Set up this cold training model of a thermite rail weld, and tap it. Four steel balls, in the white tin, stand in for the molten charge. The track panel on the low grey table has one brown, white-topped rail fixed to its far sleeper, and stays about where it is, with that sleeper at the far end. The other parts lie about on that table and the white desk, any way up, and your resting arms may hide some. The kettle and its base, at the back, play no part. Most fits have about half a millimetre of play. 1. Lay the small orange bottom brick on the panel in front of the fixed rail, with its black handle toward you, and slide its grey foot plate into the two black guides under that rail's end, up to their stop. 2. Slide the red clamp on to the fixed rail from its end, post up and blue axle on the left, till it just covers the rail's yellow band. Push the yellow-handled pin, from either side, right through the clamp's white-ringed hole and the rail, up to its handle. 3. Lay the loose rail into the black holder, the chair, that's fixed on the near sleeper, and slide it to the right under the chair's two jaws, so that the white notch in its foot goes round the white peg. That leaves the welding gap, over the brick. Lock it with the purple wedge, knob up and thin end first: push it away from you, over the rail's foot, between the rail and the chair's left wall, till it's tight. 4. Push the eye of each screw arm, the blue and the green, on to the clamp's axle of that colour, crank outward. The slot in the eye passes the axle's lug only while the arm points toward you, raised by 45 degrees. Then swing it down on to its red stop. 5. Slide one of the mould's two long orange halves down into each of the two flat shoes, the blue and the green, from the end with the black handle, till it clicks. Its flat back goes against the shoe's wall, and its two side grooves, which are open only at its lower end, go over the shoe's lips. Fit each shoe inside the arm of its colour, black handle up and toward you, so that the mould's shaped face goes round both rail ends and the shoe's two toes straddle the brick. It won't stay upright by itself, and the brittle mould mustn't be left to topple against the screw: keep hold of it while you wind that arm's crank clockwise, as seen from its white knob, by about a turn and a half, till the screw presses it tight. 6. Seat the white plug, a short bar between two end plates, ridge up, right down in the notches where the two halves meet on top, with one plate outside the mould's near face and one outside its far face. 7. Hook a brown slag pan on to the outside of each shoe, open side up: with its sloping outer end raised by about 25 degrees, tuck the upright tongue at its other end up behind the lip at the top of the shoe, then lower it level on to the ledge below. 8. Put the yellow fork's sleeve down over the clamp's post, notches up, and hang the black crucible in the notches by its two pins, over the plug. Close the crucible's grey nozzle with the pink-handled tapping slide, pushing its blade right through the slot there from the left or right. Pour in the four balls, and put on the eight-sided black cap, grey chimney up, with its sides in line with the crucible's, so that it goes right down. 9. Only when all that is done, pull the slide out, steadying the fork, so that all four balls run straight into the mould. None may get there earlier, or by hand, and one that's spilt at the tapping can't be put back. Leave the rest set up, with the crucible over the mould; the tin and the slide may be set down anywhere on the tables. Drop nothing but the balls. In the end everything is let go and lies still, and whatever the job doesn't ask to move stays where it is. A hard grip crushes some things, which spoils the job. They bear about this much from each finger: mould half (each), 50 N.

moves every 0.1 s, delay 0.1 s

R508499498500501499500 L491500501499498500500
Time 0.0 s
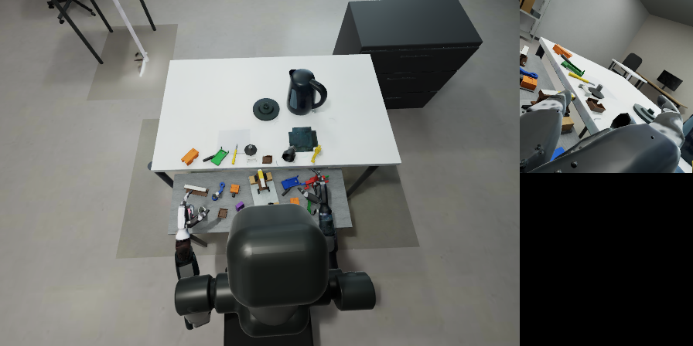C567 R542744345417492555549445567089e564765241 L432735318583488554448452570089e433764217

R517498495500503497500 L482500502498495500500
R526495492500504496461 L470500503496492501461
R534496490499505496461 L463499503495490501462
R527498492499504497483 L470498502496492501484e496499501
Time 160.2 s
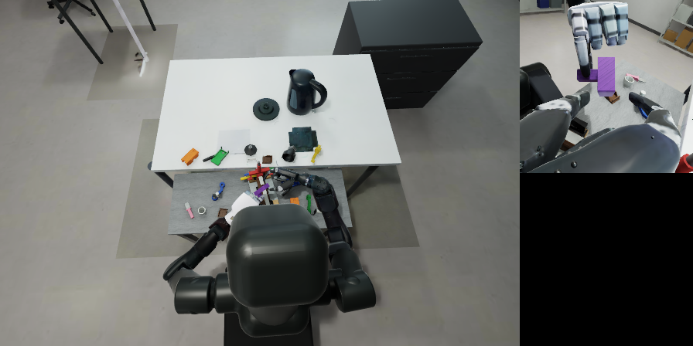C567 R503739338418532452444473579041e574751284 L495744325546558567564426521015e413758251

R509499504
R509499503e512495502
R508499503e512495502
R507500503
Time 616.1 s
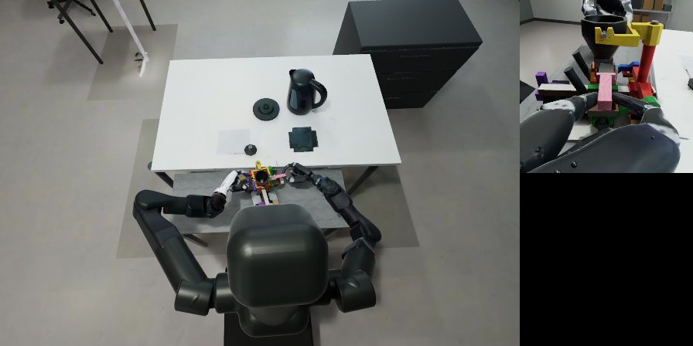C567 R520758357405523479477494597011e596740286 L480750348584554507488505599038e400697304

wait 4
L504502500
L507505501
L510508500
L510508500
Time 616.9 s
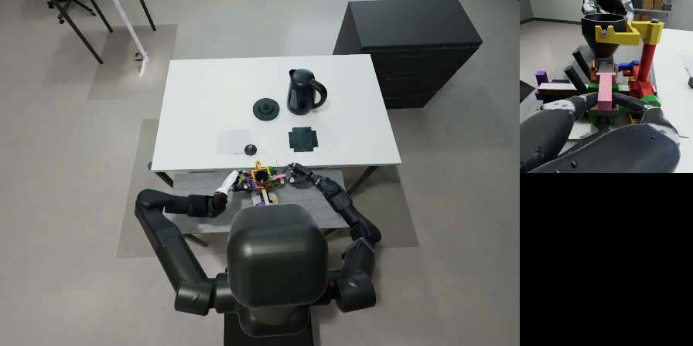C567 R520758357405524479477495597011e596740286 L482750349584554508488504599038e401698305

L511509499
L511509499
L511509499
L510509499
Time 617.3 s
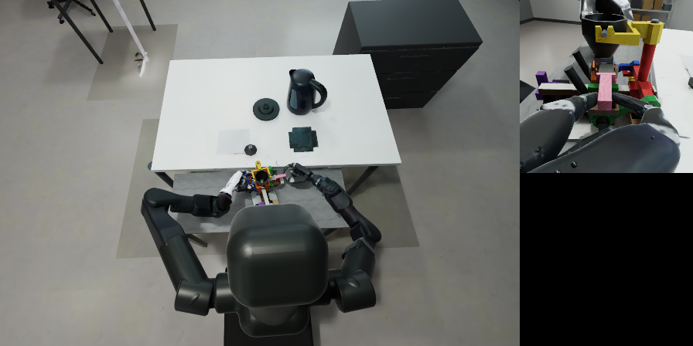C567 R520758357405524479477495597011e596740286 L486753349584554508488504599038e405701307

L510509499
L510509499
L507507499
L506506499
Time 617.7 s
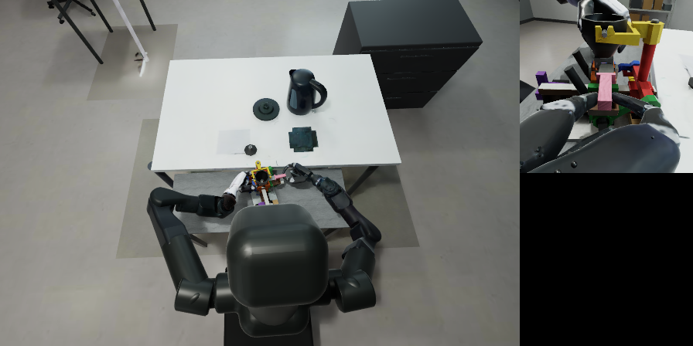C567 R520758357405524479477495597011e596740286 L489755350584554508488505599038e408703308

L505506500e508502504
L506506499
L506506499
L507504500
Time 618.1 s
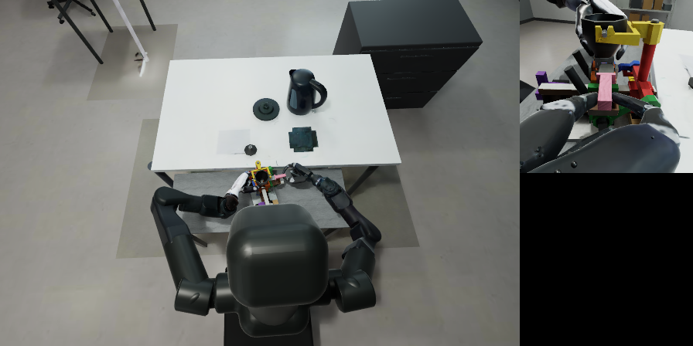C567 R520758357405524479477495597011e596740286 L492758350584554508488505599038e411705309

L504503500
L502502499
L500501499499500500460
L500501499499500500460
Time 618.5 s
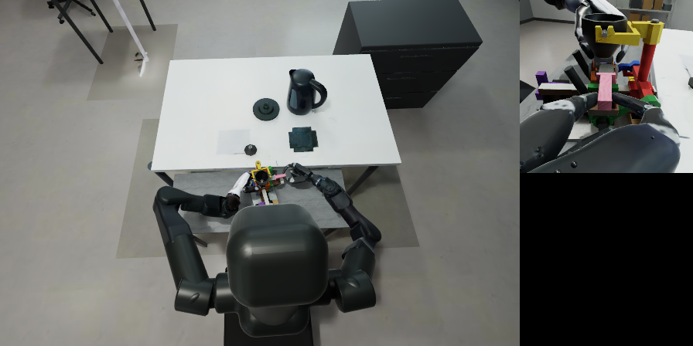C567 R520758357405524479477495597011e596740286 L493758350584554508488505599034e412705310

L500500499499500500476
L500500499499500500476
L500500499500500500476
L500500499
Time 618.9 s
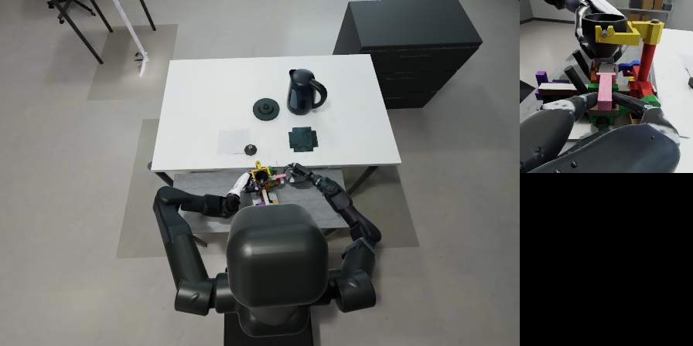C567 R520758357405524479477495597011e596740286 L493758350584554507488506599031e412705310

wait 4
R498500499498499498494
R496500498497498497494
R496499498498498497494
R497497500500498498494
R497499500
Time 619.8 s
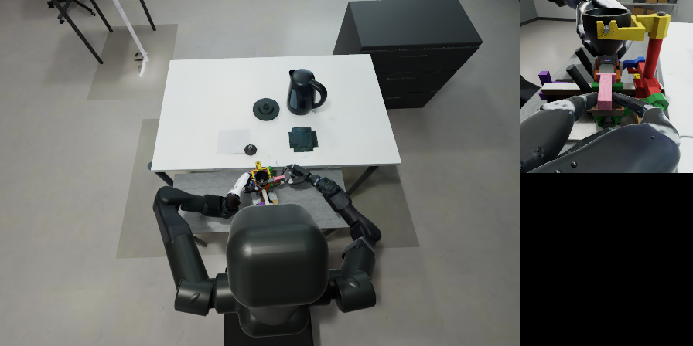C567 R518759356406526476475499597012e596740287 L493758350584554508487505599031e412706310

R496501499499500500494
R497501499
hold
hold
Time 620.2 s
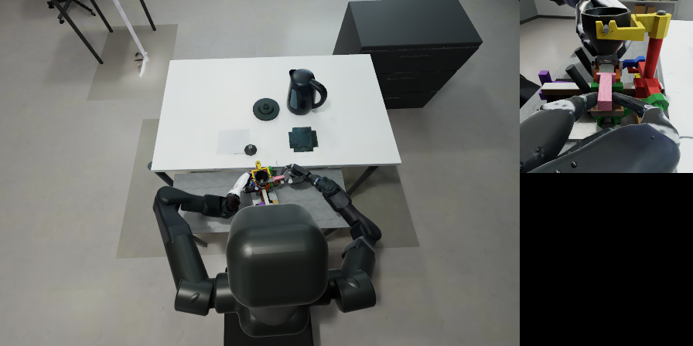C567 R518759356407527476475500597012e596739287 L493758350584554508487505599031e412706310

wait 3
R499498501501499498494
R499496502501499496494
R498496502502499496494
R496495502502499498494
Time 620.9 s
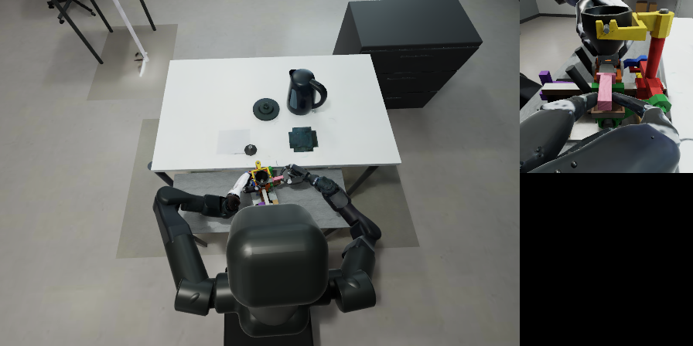C567 R517759356408529475474500597012e596739288 L493758350584554508487505599031e412706310

R496495500
R497495500
R499495500
R500494501
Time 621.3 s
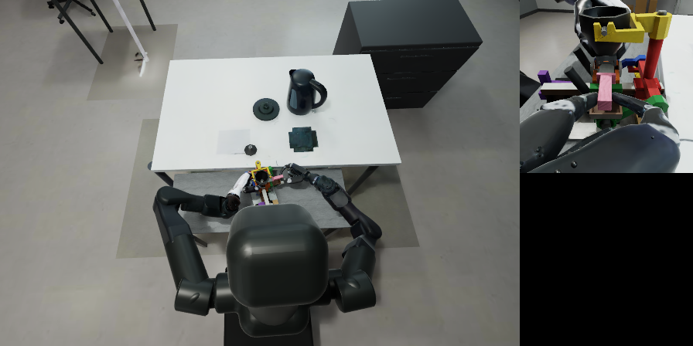C567 R517759356408531475474500597012e596738289 L493758350584554508487505599031e412706310

R500494501
R500494501e506493504
R498498499500500502494e504495502
R497501498500499503494
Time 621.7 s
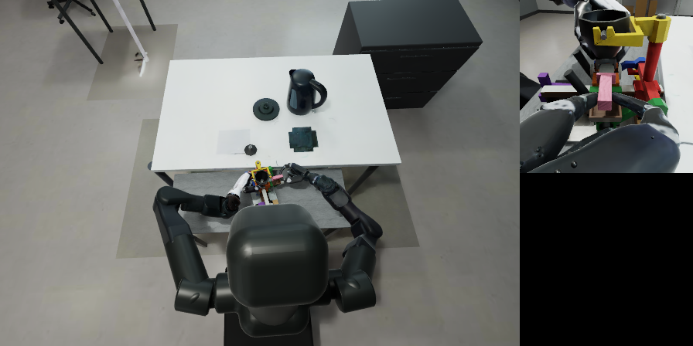C567 R516758356408530475474501597012e596737289 L493758350584554508487505599031e412706310

R497501498500499503494
R497502499500499503494
R496502498500499503494
R495502498499500504494
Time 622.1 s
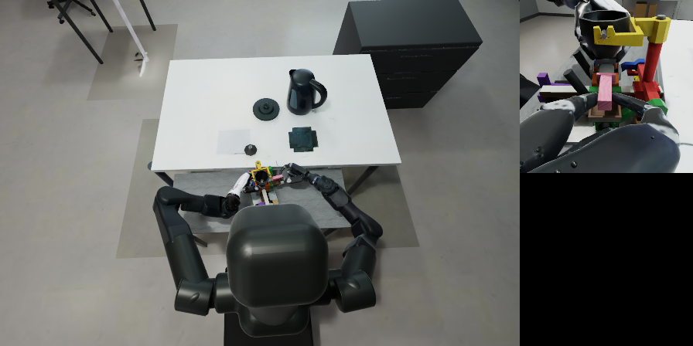C567 R516758356407528475474499597012e596737289 L493758350584554508487505599031e412706310

R495501499
R496500499
R496500498
R496500498
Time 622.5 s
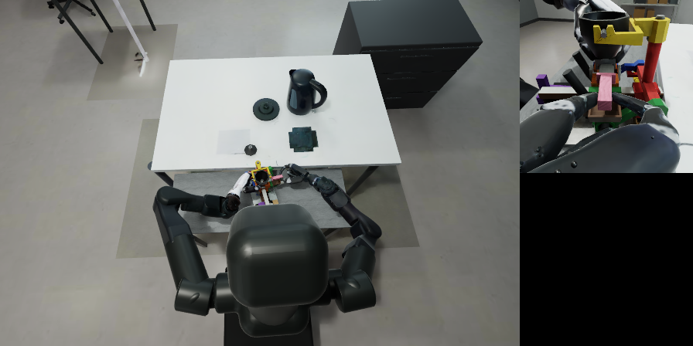C567 R516759356406525476475499597012e596738289 L493758350584554508487505599031e412706310

R496500498
R496500498
R497500499
R497500499
R497500499
R497500499
R497500499
R497500498
R497500498
R499501498
R501502498499500499493
R500503497
R498502497
R497502498
R497502498
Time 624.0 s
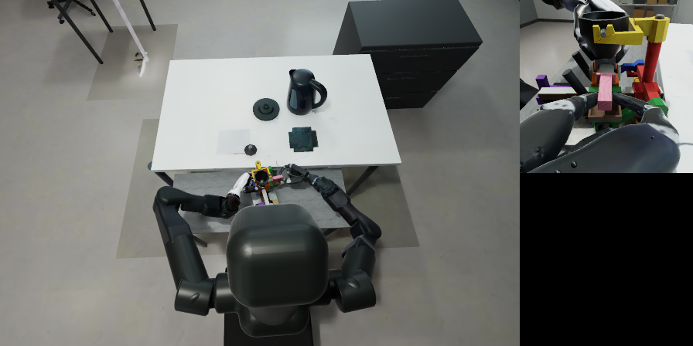C567 R516759356406525476475500597012e596738288 L493758350584554508487505599031e412706310

R496500498
R494499498
R495500498
R495500497
R495500497
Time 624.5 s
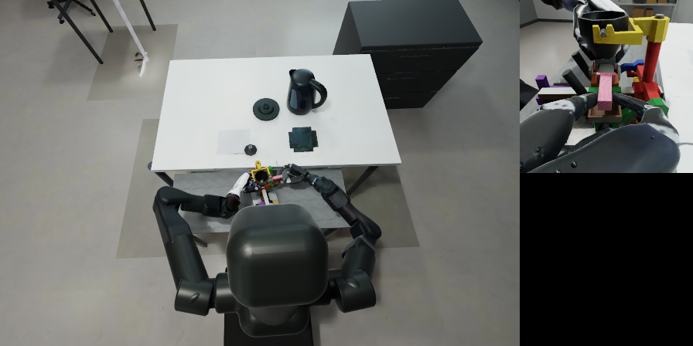C567 R516759356406525476475500597012e596738288 L493758350584554508487505599031e412706310

R495500498
R495500498
R495500497
R495500497
R495500498
R495500497
R495500497
R495500497
R496500497
R495500497
R498502497
R500504497
R501504497
R500504498
R501504498
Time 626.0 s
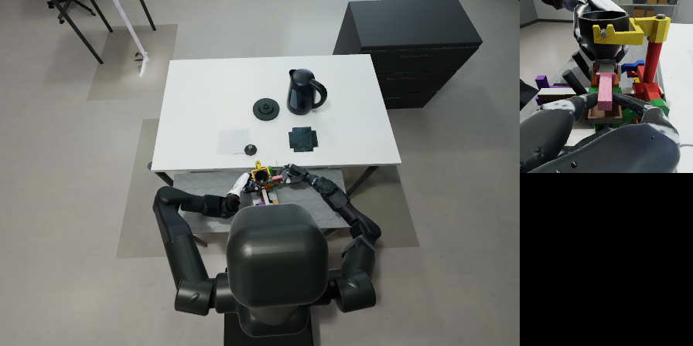C567 R515759356406525476475500597012e595739288 L493758350584554508487505599031e412706310

R501503499
R500502499
R499501500500500500493
R498500500
R499500500
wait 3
R497500499
R495500498500501499493
R493500498
R492500497
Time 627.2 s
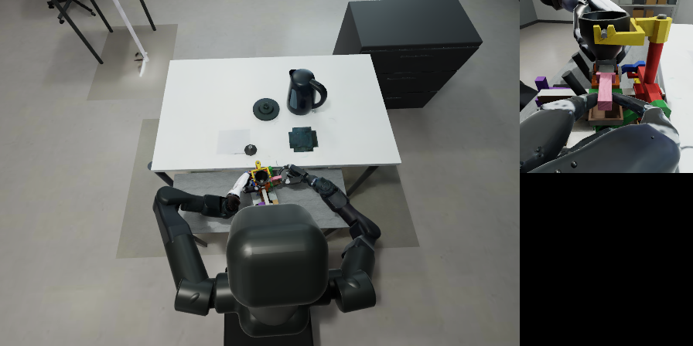C567 R515759356406525477476500597012e595739288 L493758350584554508487505599031e412706310

R490500497
R488500496
R485500496
R483500496e496498506
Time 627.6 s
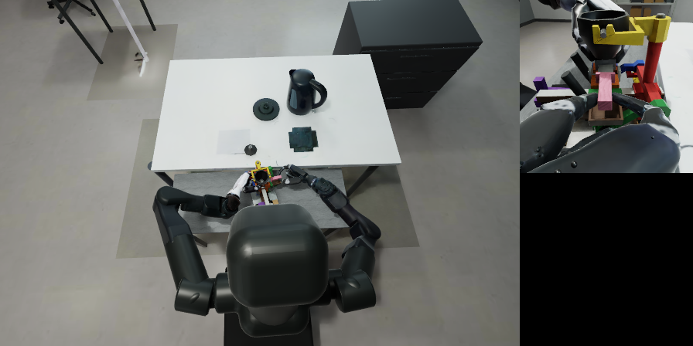C567 R515759356406526478477500597012e595739288 L493758350583554508487505599031e412705310

R482500495e496498507
R483499495
R490498497
R489499495
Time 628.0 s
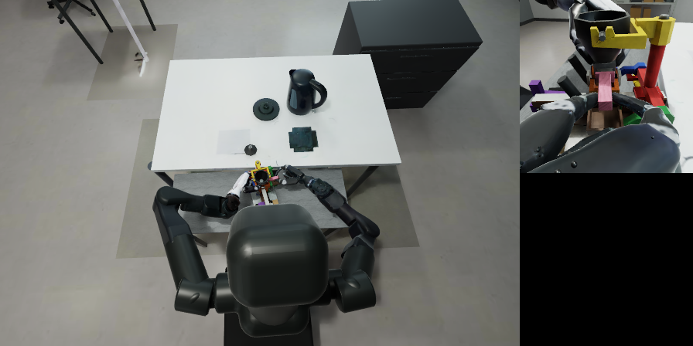C567 R511759355406526478477500597012e594739289 L493758350583554509487505599031e412705310

R488499495
R487499495
R488499496
R489499496
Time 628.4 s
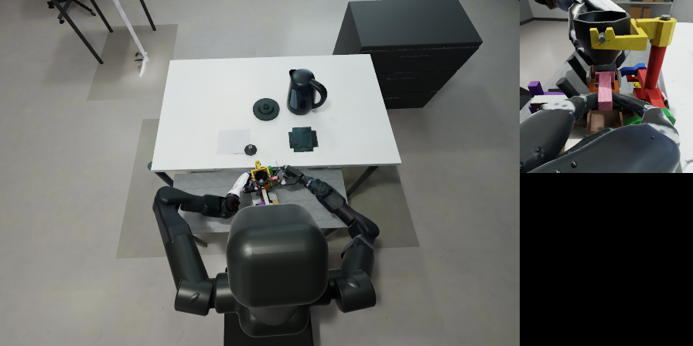C567 R510759355406526478477500597012e594739289 L493758350583554509487505599031e412705310

R491499496
R491499496e499498504
R492499496
R493499496
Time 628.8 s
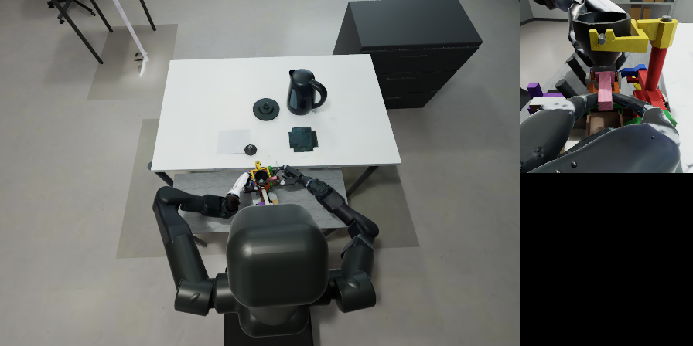C567 R509759355406526478477500597012e594739290 L493758350583554509487505599031e412705310

R493499496
R496499498 L501501499
R498499498
R499499498
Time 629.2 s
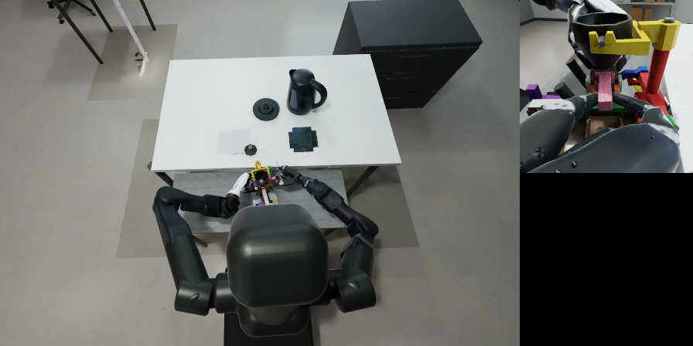C567 R508759354406526477477500597012e593738290 L493758350583554509487505599031e412705310

hold
R499499499
hold
R499499499
R499499498
R499499498
hold
R499499499
R501500499 L502500500
R503500500499500500493 L503500500
R504501500 L503500501
R505500501 L503499501
R505500500500500500529 L503500501500500500519
R505500500500501500529 L502500501500500500519
R504500501500501500518 L502500500500500501514
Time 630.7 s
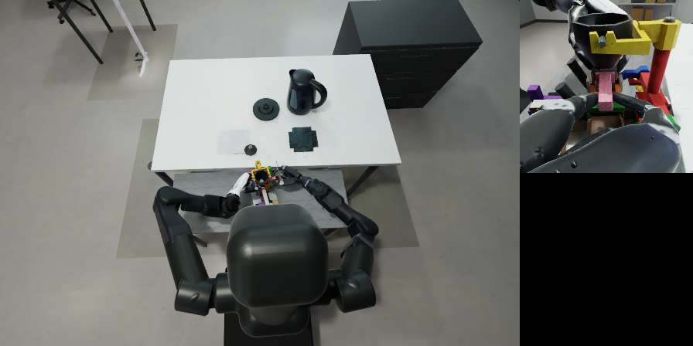C567 R508759354406525476476501597021e593738290 L494758350584554508487506599033e412706310

R507501504501502500505 L498499502501499501505
R508501505e506494502 L497499503
R509501505e507493503 L498499503
R512501506 L494497501
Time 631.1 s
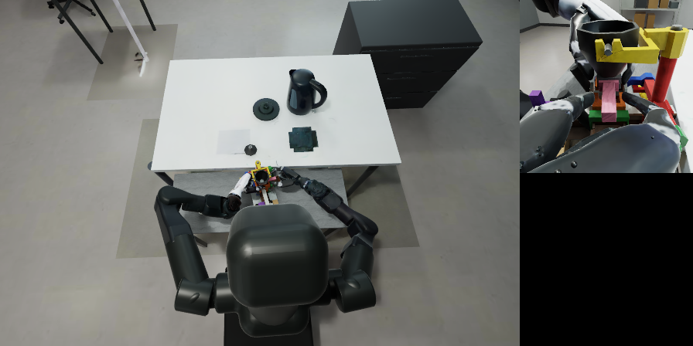C567 R506759352406523475475501597029e593738290 L494759349584554507488506599037e413706310

R513497508 L491496500500500500500
R514495507 L488492499
R515494505 L485490500
R518494505 L484488500
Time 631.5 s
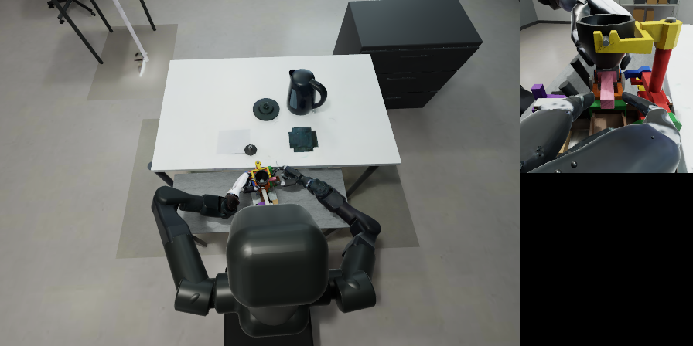C567 R510759354406525476475501597029e596736291 L492757349583555507487506599037e411704309

R520495506 L483488499
R514496504 L484489499
R507497503 L486491500
R502498501 L489493500
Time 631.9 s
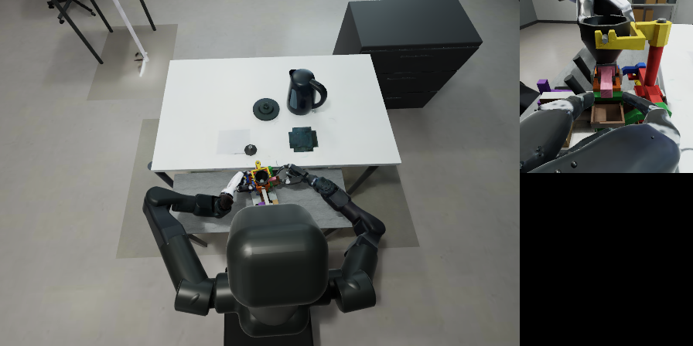C567 R515758355406525476476501597029e598735290 L486753349583555508487506599037e406700307

L493495500
L494496499
L494496498
R501499500 L492495499
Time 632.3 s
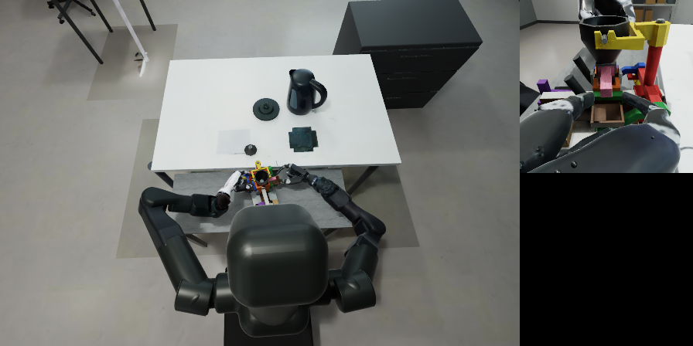C567 R515757356406525477476501597029e599735290 L483752349583555508487506599038e403698306

R500500500 L492494499
L493494500
L496497500
L498498500
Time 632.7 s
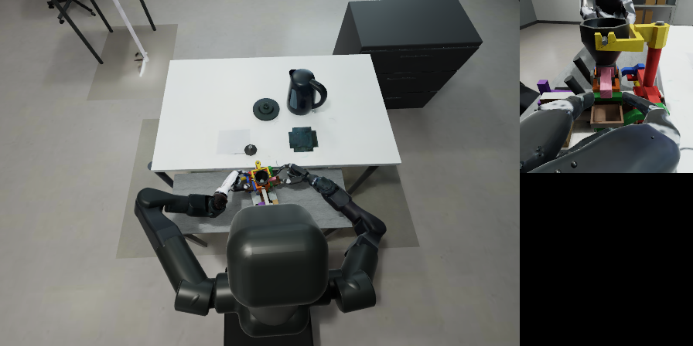C567 R515757356406525477476500597029e599734290 L481750349583555508487506599038e401696305

hold
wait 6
L493504495499504500500
L486508490499507500500
L472513489499506500519
